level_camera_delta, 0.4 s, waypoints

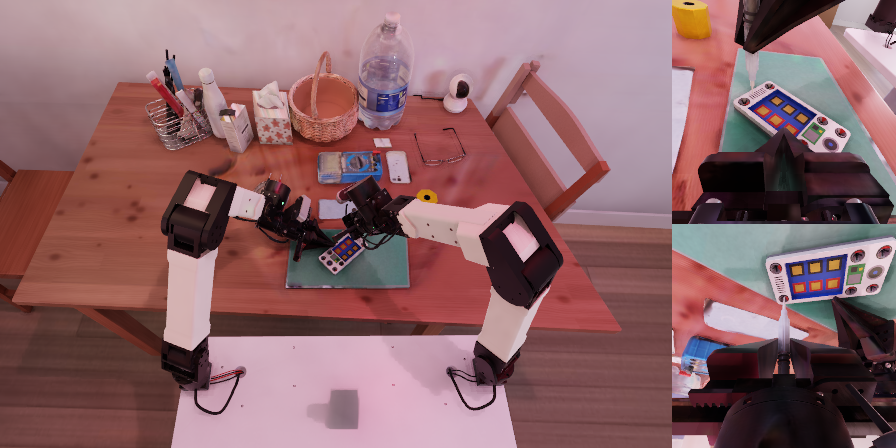R 61 836 504, -27 84 47, -84 3 -54, 11. L 3 898 476, 89 41 -20, -14 -17 -98, 0. Camera 923, 2 86 51, 100 -2 0

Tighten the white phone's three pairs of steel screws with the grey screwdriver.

R489493476501458502489 L497508501501498503500
